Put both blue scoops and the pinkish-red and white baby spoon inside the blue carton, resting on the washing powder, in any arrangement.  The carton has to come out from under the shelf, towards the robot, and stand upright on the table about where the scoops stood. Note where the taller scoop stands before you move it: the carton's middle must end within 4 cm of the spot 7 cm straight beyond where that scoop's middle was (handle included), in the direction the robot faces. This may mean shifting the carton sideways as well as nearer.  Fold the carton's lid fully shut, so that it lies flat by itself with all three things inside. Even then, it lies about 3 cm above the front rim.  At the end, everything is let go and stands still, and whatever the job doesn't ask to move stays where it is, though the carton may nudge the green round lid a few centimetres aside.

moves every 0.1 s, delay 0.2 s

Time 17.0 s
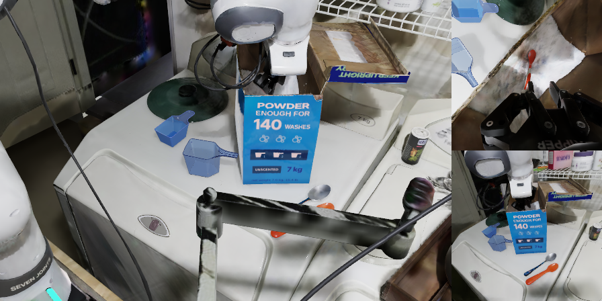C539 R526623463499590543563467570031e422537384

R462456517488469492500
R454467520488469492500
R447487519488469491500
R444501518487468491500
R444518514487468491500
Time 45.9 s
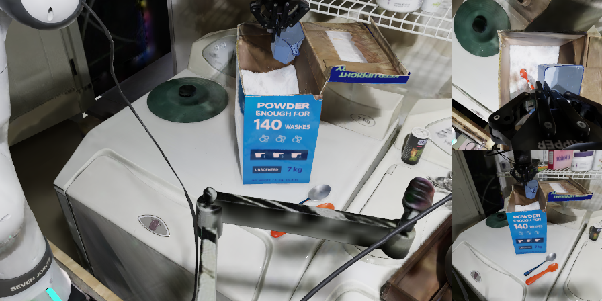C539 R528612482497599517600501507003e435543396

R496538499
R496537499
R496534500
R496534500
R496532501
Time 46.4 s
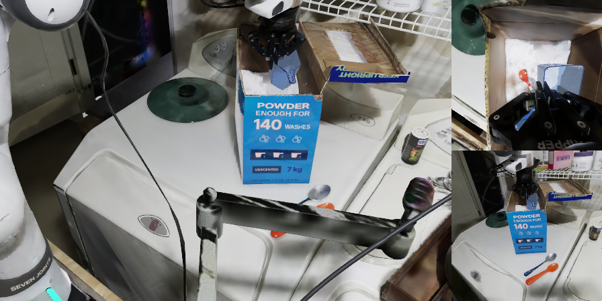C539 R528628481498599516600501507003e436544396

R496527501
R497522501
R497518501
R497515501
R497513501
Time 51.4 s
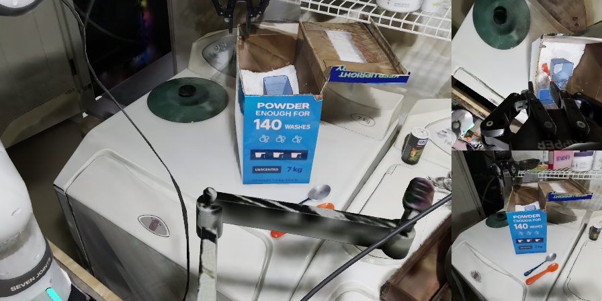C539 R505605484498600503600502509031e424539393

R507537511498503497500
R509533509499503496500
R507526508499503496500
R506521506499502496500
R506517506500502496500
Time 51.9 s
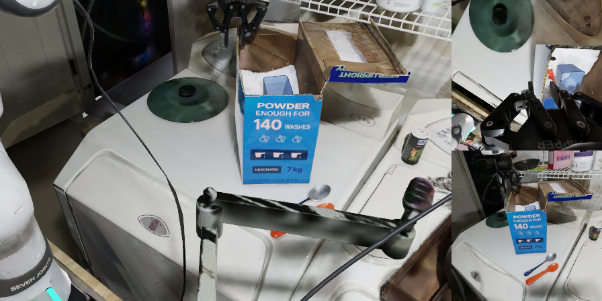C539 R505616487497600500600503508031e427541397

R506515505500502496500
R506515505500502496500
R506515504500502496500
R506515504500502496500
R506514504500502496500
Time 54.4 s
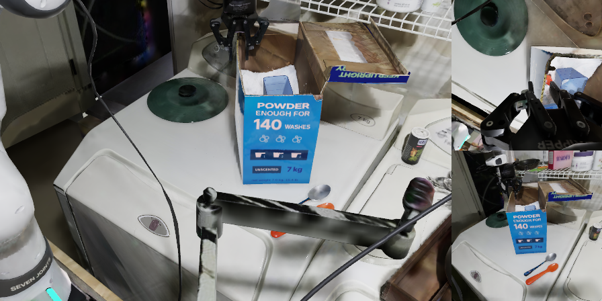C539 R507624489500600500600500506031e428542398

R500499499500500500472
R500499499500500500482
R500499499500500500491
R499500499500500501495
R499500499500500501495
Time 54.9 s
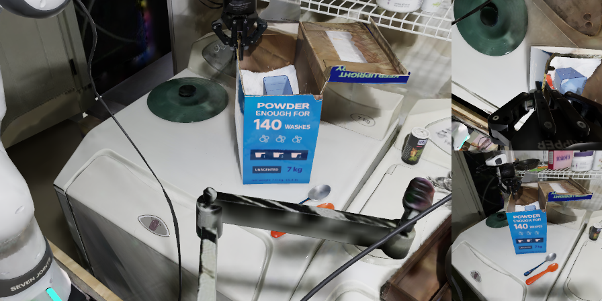C539 R507624489500600500600500506006e428541398

R499500499500500501495
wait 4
R497496496
R494492493
R491488490
R488484487
R487481485500499501495
R485479484500498501495
R485479483500497500495
R486480484500496500495
R487480484500496500495
R488480484500496500495
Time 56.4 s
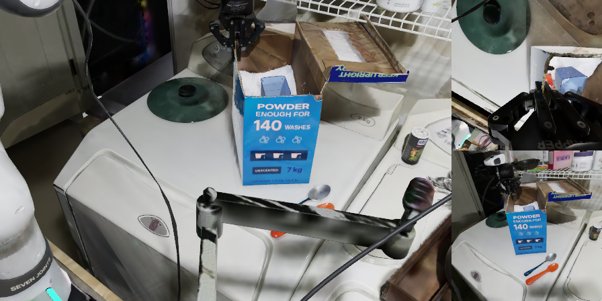C539 R505624487500600500600500507006e427541397

R489480484500495499495
R489480484500495499495
R489480484500494499495
R490480484501494499495
R490480484501494499495
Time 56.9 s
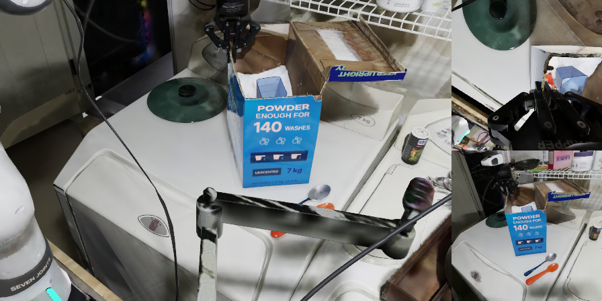C539 R502624485499600499599501512006e424539395

R491480484501494499495
R491480484501495499495
R491480484501495499495
R492480483501495499495
R492480483501494499495
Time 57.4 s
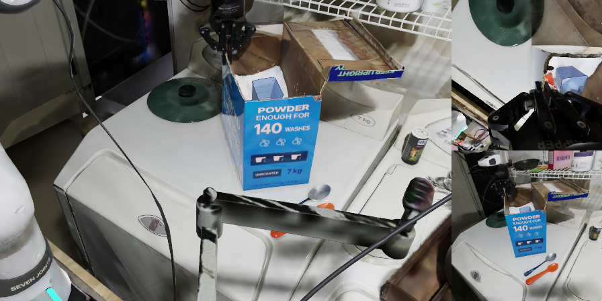C539 R500624482499600499599501517006e422538393

R492480483501494499495
R492480483501494499495
R492480483501495499495
R493480483501495499495
R493480483501495498495
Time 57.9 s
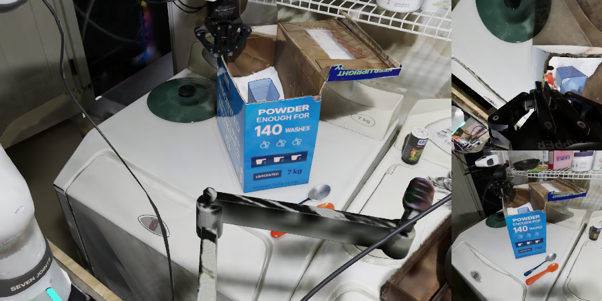C539 R497624479499600498597502522006e420537391

R493480483502494498495
R493480483502494498495
R493480483502494499495
R493480484502495499495
R493481484501495499495
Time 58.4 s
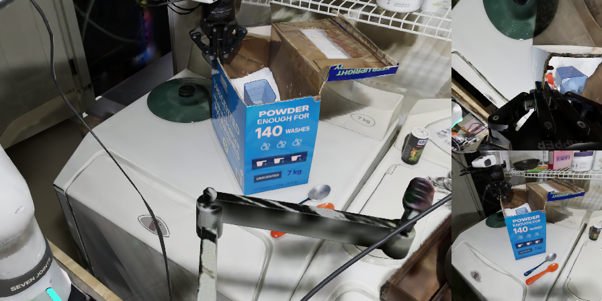C539 R495624477499600498596502528006e417536388

R494480484501495498495
R494480484501495498495
R493481484501494498495
R493481484501494499495
R493481484501494499495
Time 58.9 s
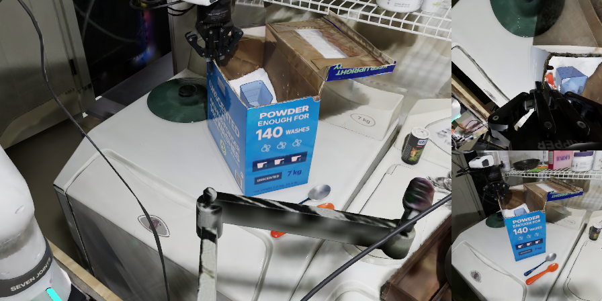C539 R492624474499600498595502532006e415535386

R493480484502494498495
R493481484502494498495
R493481484502494498495
R493481485501495499495
R493481485501495499495
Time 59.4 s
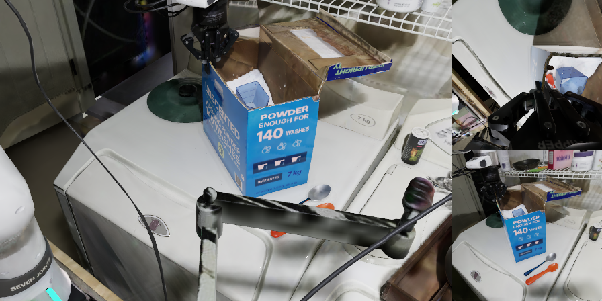C539 R490623471499600498593502538006e412535384

R493481485501495499495
R492481485501495499495
R497485490502496499495
R501489495502497498495
R504492499
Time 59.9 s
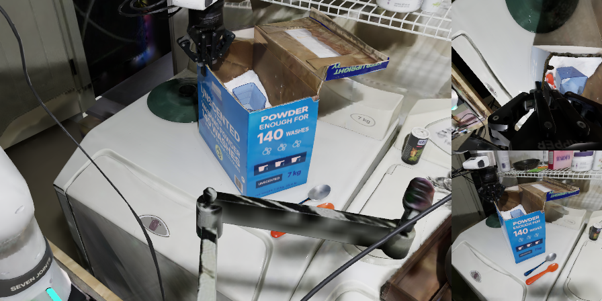C539 R488623469499600498591502542006e410534382

R506495501
R507497503
R509499504
R510501506
R511503507
R512504508
R512504508
R512504508
R512504508
R512504508
R512504508
R512504508
R512504508
R512504508
R512504508
R512504507
R512504507
R512504507
R512504507
R503498500
R493491494
R490487491
R487483488
R486481487500498499495
R484478485500497500495
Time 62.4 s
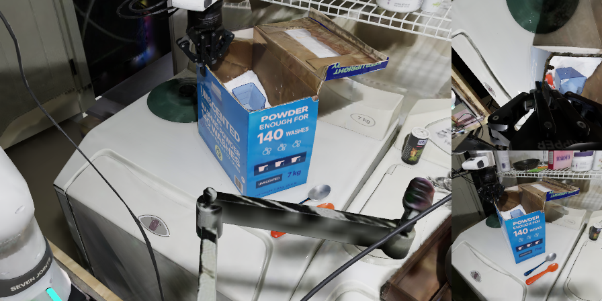C539 R489623469500600500590500543006e409534381

R482478484500496500495
R481479483500495500495
R480479483500495500495
R480479483500495500495
R480479483500495500495
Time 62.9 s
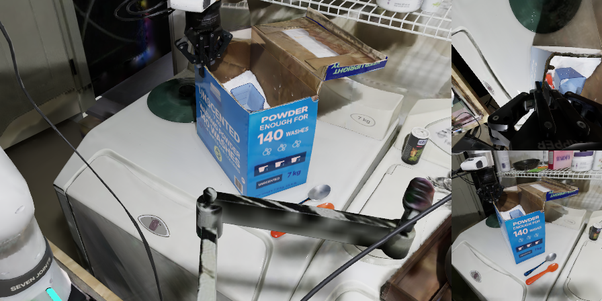C539 R487623467500600500589500546006e408534380

R479479483500494500495
R478479483500494500495
R478479483500494500495
R478479484500494500495
R477479484500494500495
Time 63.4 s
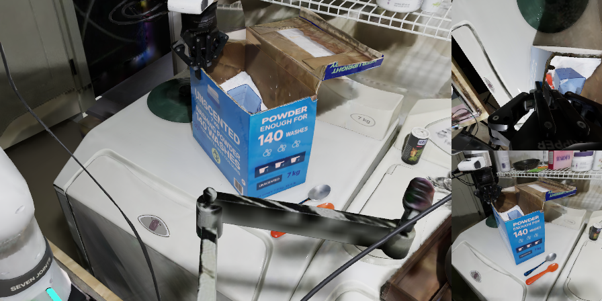C539 R485623465500600500586500551006e405534378

R477479484500494500495
R477479484500494500495
R477479484500494500495
R476479485500494500495
R476479485500494500495
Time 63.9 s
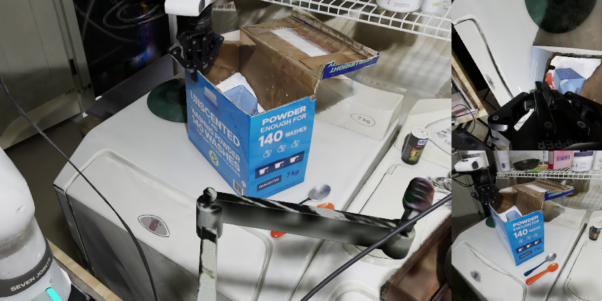C539 R483623462501600500583500556006e403534375

R476479485500494501495
R476479485500494501495
R475479485500494501495
R475479485500494501495
R474479485500494501495
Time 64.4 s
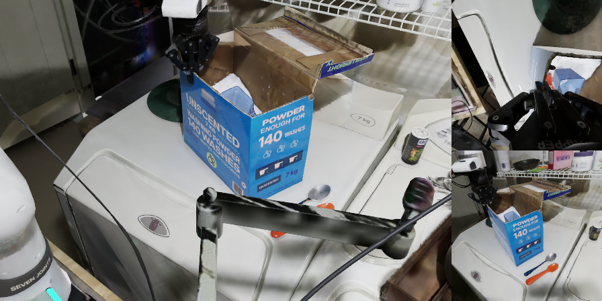C539 R481623460501600500579500561006e401534373

R474479485500494501495
R473479485500494501495
R473479485500494501495
R473479485500493501495
R473479485500493501495
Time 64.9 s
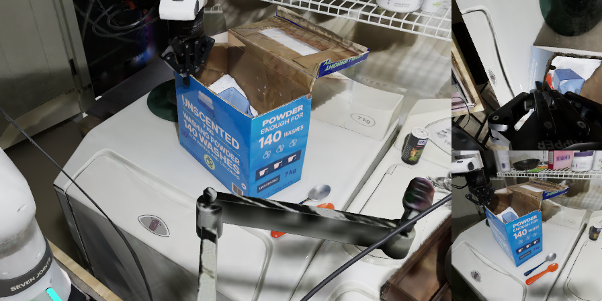C539 R479623458501600500575499566006e399534371

R472479485500493501495
R472479485500493501495
R472479486500493501495
R476484490500495501495
R480487493500496501495
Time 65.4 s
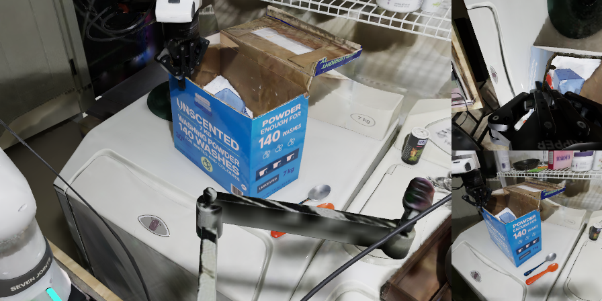C539 R477623455501600500571499570006e397534368

R483491496499497501495
R485493497
R486496498
R487498499
R488501500
R489503501
R489503501
R489502501
R489502501
R489502501
R489502501
R489502501
R489502501
R489502501
R489502501
R489502501
R489502501
R489502501
R489502501
R494501500499498501514
R500500500499498501513
R500500500499498501512
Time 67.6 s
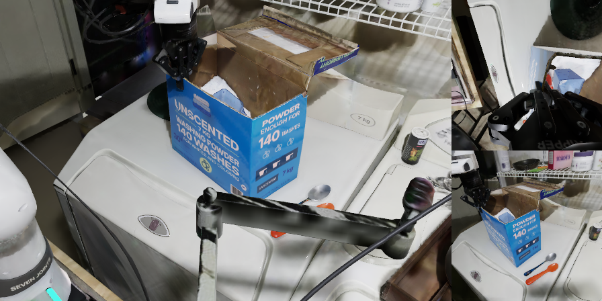C539 R476623455501600500570499571006e396534368

R503499498
R503487498
R502475499
R499453503
R497434504
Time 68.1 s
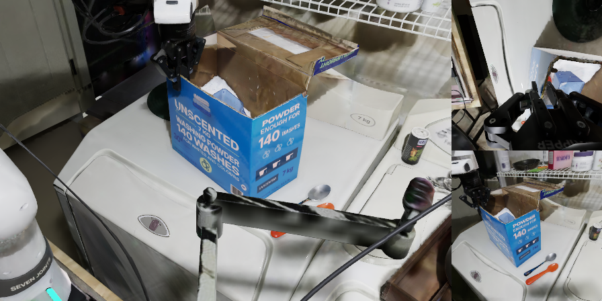C539 R476623456501600500568499573019e396534367

R494421510496501496500
R492416515492500491500
R491422528488500487500
R490430540485501484500
R494447556484501484500
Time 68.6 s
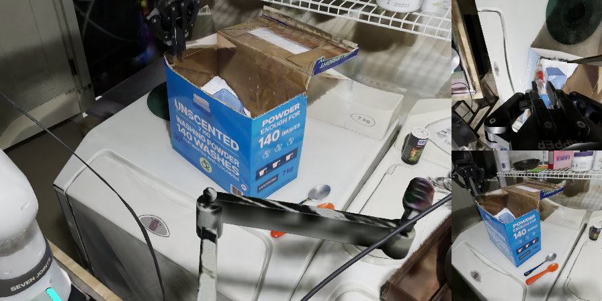C539 R473598460508600497565497576019e396534369

R500462568484502484500
R509482577484502485500
R516495581484503486500
R526509581485503486500
R532518580486504486500
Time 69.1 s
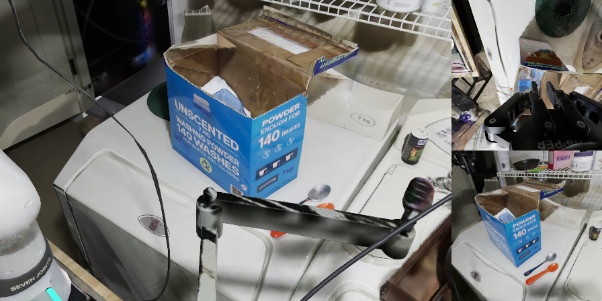C539 R469584482532593480561496579019e404536385

R540528572487504486500
R545534565487504486500
R550541553487504486500
R554544543488504485500
R558547531488503485500
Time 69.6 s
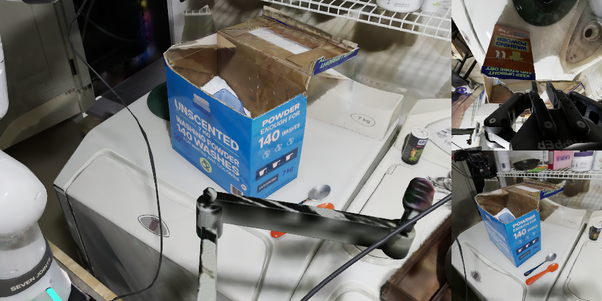C539 R480596507551579466557499582019e420546413

R560547521488503484500
R558544511489503484500
R555541506490502485500
R547529501494502488500
R540518498497502491500
